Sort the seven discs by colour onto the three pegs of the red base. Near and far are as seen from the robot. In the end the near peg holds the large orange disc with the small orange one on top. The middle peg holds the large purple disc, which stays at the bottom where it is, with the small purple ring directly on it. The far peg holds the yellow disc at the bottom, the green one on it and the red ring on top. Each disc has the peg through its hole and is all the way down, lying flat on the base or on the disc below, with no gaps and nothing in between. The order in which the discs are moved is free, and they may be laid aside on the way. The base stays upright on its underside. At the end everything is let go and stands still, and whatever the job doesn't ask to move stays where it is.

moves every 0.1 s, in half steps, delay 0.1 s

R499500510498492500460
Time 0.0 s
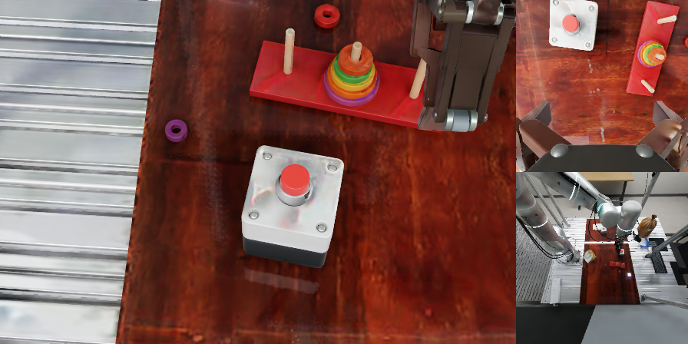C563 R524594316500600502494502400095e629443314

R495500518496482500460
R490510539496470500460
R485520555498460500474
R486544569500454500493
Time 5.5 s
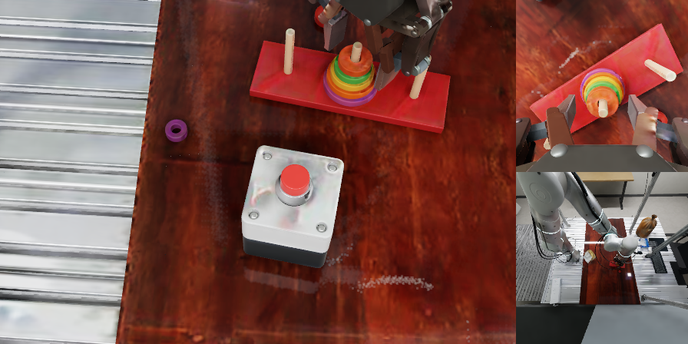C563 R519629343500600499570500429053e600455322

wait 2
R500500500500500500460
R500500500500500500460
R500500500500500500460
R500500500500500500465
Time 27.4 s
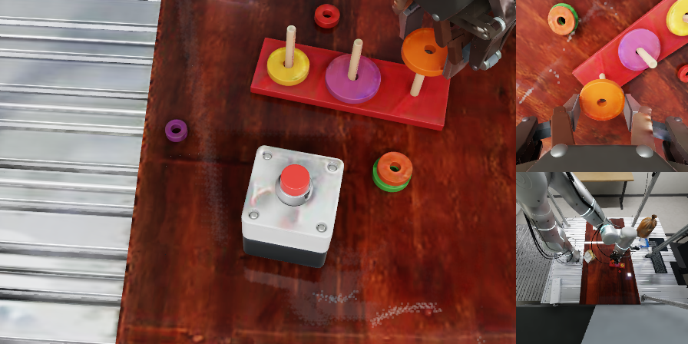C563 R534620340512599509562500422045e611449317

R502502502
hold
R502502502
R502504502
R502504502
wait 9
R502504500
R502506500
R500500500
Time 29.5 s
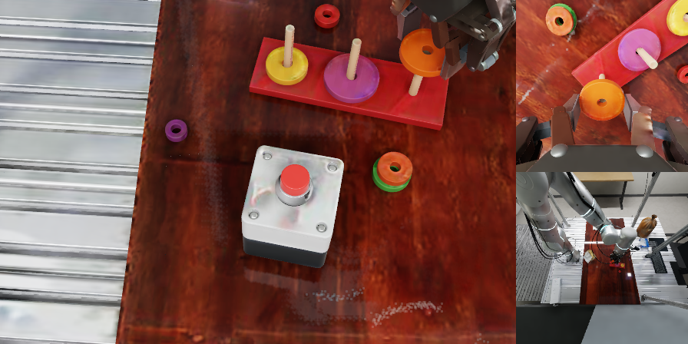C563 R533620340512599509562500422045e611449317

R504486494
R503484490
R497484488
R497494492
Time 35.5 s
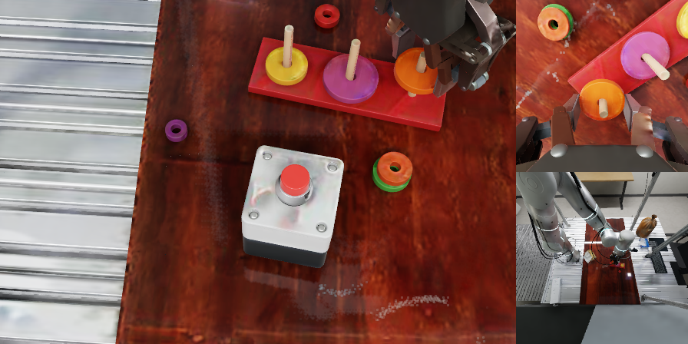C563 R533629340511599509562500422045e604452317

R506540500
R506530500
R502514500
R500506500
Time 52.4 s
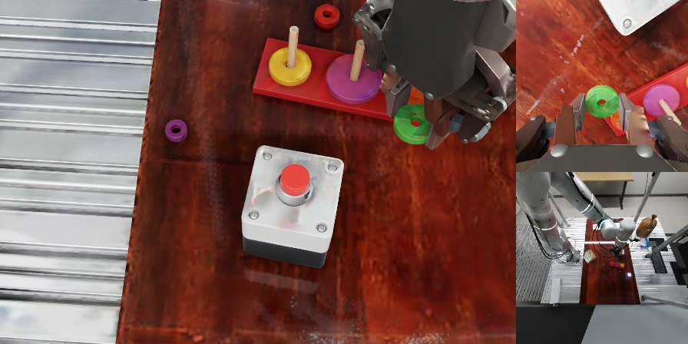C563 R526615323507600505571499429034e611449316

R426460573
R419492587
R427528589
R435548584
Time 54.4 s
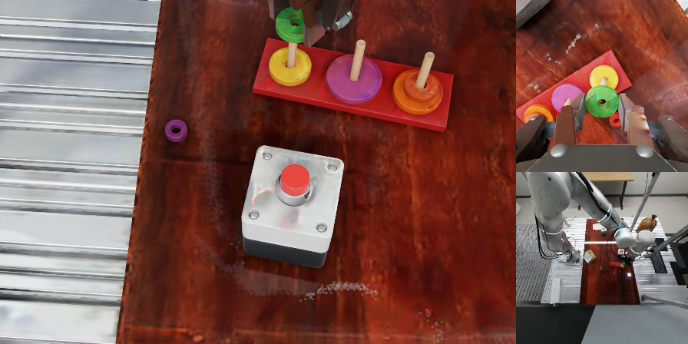C563 R505619346505600504570500428034e597457322

R500500494
R500500496
R500500496
R500500496
R500500496
R502500496
R502500496
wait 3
R502502504
R505502510
R503500510
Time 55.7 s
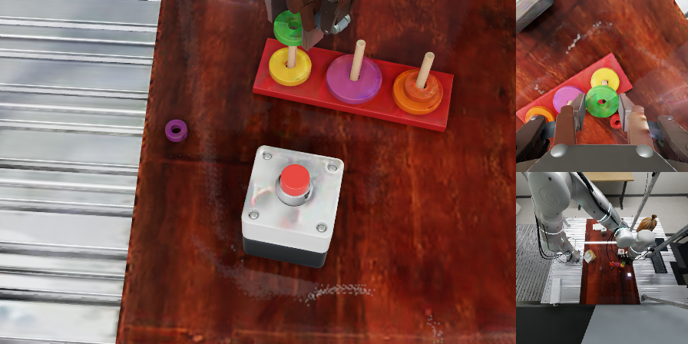C563 R505619346505600504570500428034e597457322

R503500508
R502500506
R502502504
R502500504
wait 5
R500504502
R500506502
R500504502
hold
hold
hold
hold
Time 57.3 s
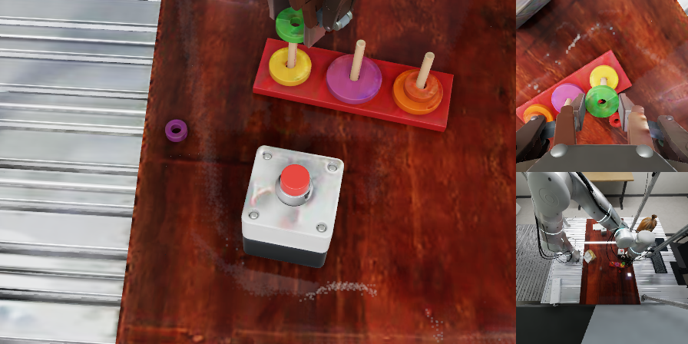C563 R505619346505600504570500428034e597457322

R500504500
hold
hold
hold
hold
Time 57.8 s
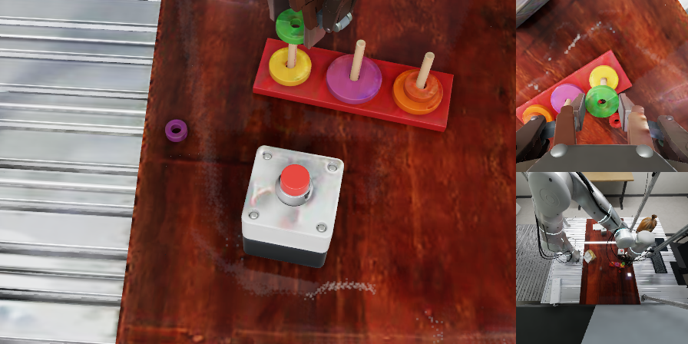C563 R505620347505600504570500428034e596458322

hold
hold
hold
hold
R500502500
R500504500
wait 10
R500502500
R500504500
hold
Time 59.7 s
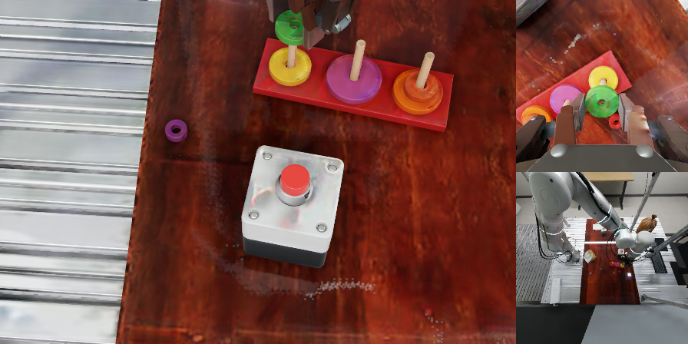C563 R505620347505600504570500428034e596458322

hold
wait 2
R500502500
R500504500
R500504500
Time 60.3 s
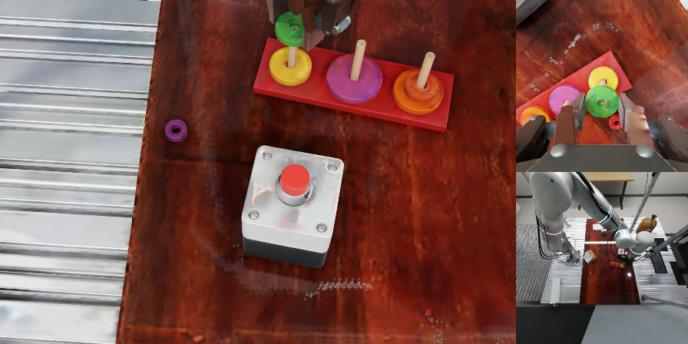C563 R505621347505600504570500428034e596458322

R500504500
hold
hold
hold
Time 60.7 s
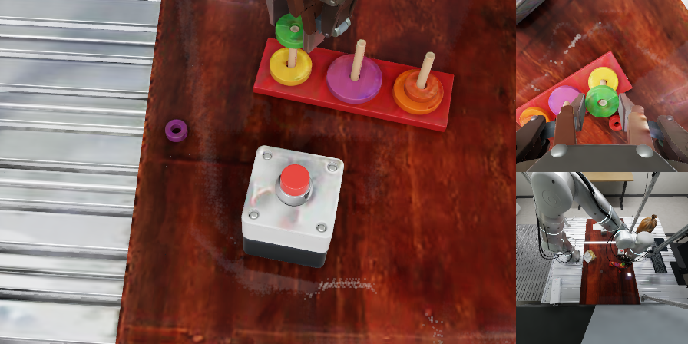C563 R505621347505600504570500428034e595459322

hold
R500508498
R502514498
R504528498
R504536500
R506542498
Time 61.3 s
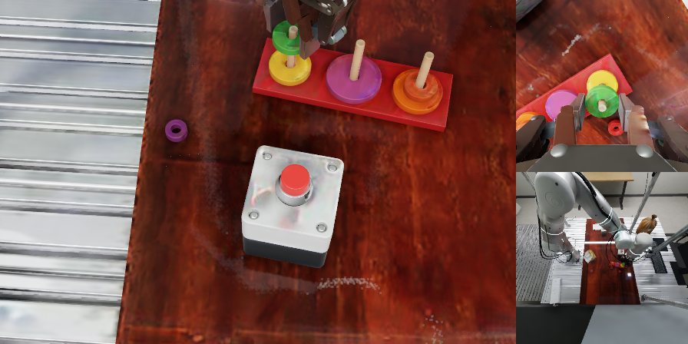C563 R504625347504600504570500428034e593460323

R504542498
R502534498
R500526498
R498512498
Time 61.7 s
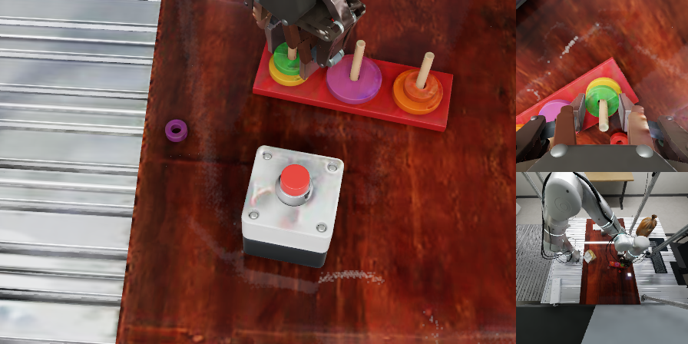C563 R505632346505600504570500428034e589463323

R498504498
R496500500500500500519
R498500500500500500519
R498500500500500500519
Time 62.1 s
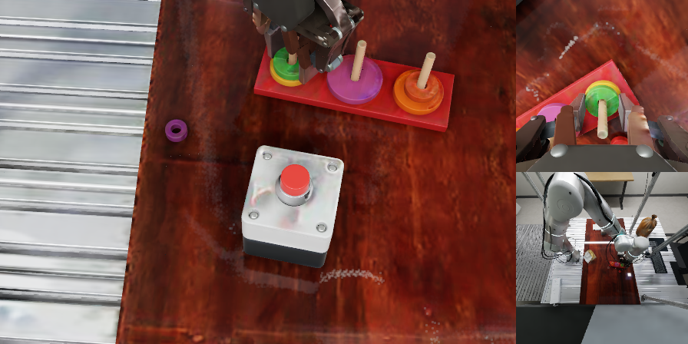C563 R505633346505600504570500428040e588464323

R500500500500500500513
hold
hold
R494484500
R488468501
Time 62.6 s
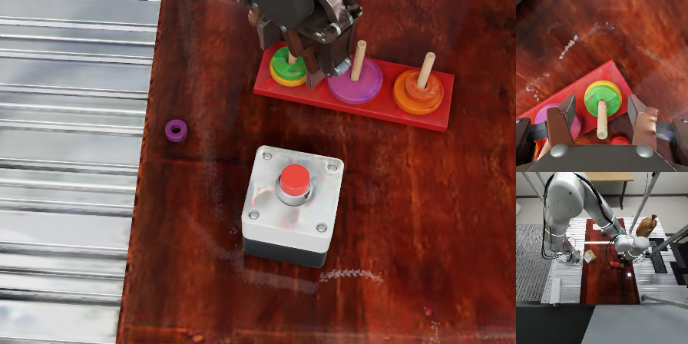C563 R505633346506600504570499428053e589463323

R486444499
R486426497
R497430510500500504491
R503440522500500504491
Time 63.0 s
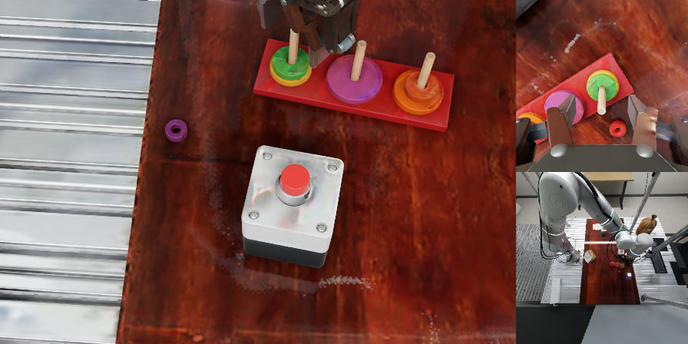C563 R504620348505600505570500428049e595459323

R529468544500500502491
R546490561
R550518567
R546536569
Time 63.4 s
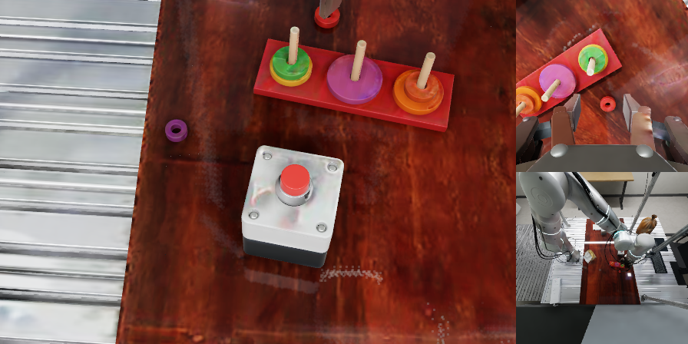C563 R510618357503600505570501429044e598457325

R535552546
R526564526
R517556509
R512544501
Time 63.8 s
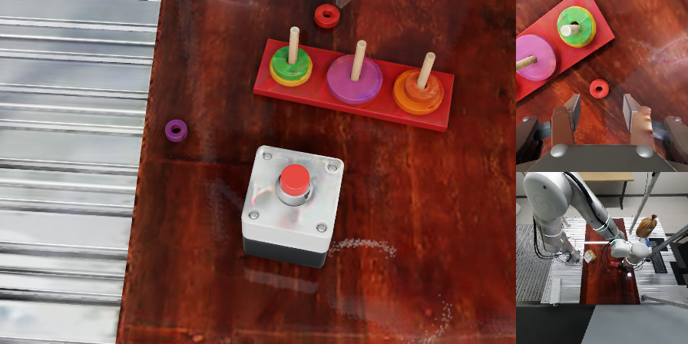C563 R514629363504600505570501428044e595460328

R506522502
R504508502
hold
hold
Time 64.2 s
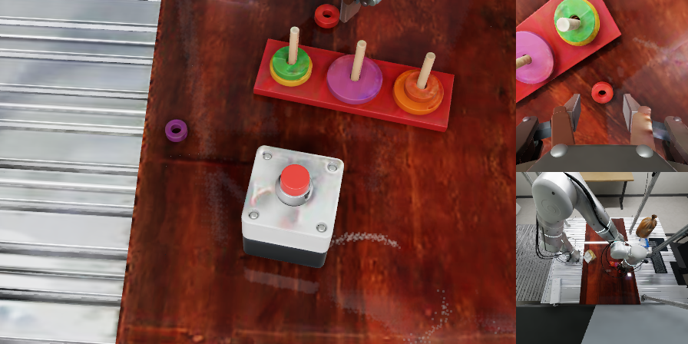C563 R514631363504600505570500428044e593461329

hold
R500506502
R500512502
R502522502
R502528500
R504526500
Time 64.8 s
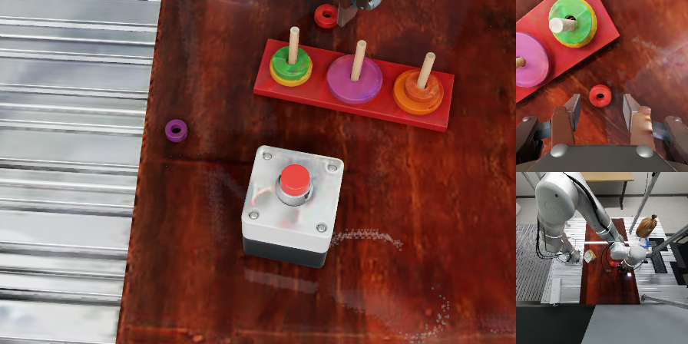C563 R514635364504600505570501428044e591463329

R506522500
R502510498
R502504498
hold
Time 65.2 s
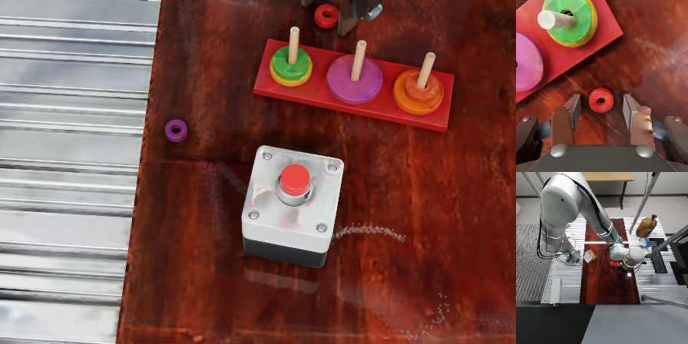C563 R514637364504600505570500428044e590464329

hold
R500500498500500500460
R500500498500500500460
R500500498500500500460
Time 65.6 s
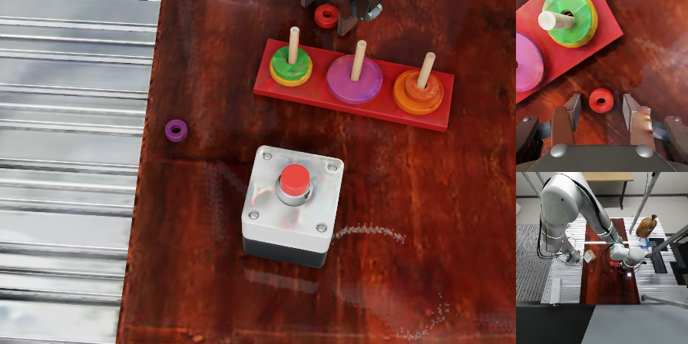C563 R514637364504600505570500428025e590464329

R500500500500500500474
R500500500500500500476
R500500500500500500476
R500488500500500500476
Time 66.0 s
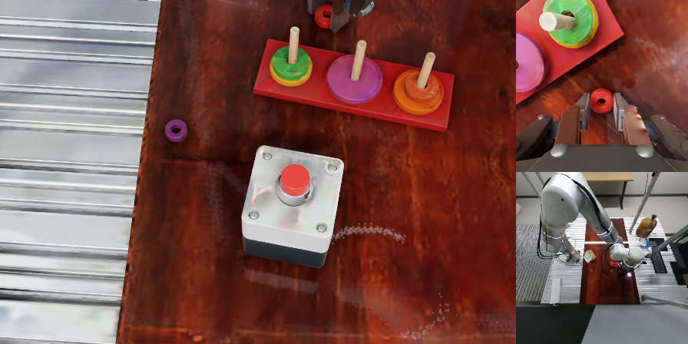C563 R514637364504600505570500428024e590463329

R500474500
R498448500
R494428498
R483418487
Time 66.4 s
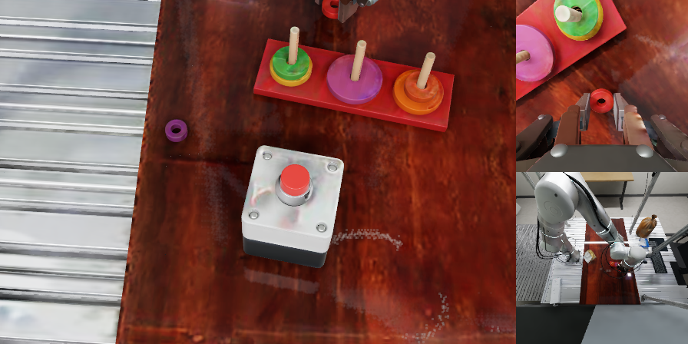C563 R516630364506600505570499428024e594460328

R474416476
R465434454
R456452437
R457478429
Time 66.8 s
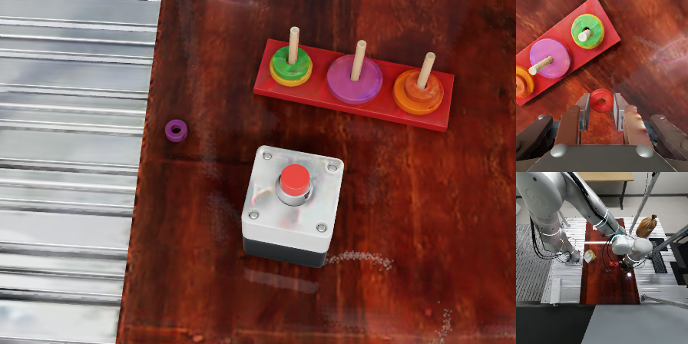C563 R511618357505600505569500427024e600456325

R460494430
R473506450
R484516467
R493512482
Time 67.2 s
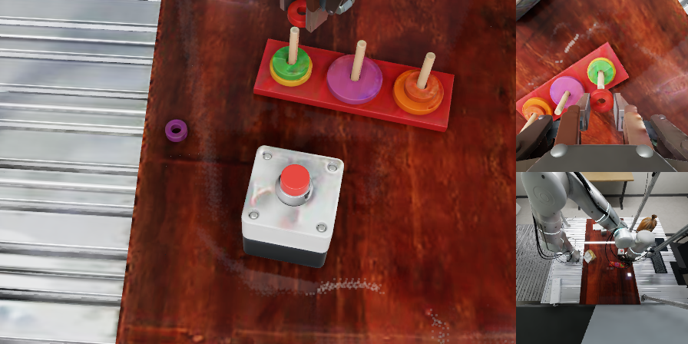C563 R506618347504600505569500428024e598456323

R496504494
R496498498
R496498498
hold
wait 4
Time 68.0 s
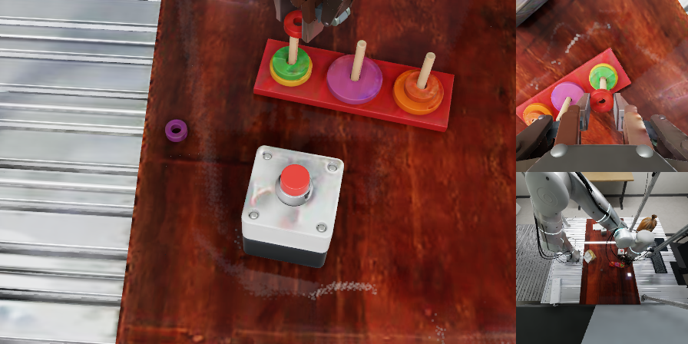C563 R505619346504600505570500428024e597457322

hold
hold
hold
R500500496
R497500492
R498500494
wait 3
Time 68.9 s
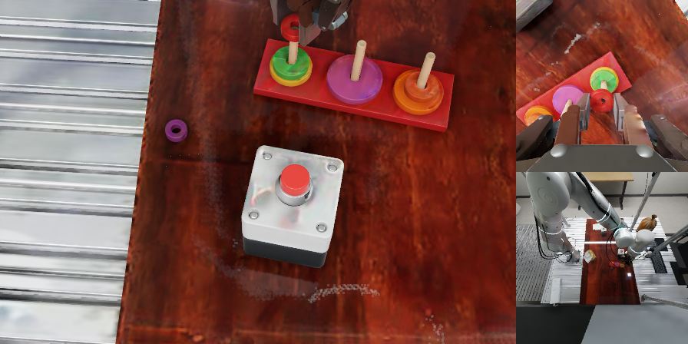C563 R505619346504600505570500428024e597457322

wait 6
R502500504
R503500510
R503500508
R502500506
R502500504
R502500504
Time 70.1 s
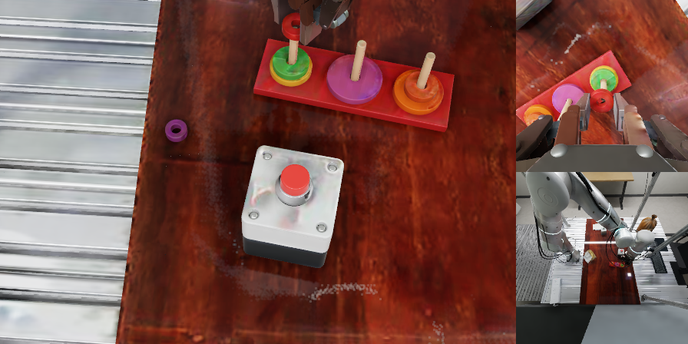C563 R505619346504600505570500428024e597457322

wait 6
R498500496
R495500490
R496500492
R498500494
R498500496
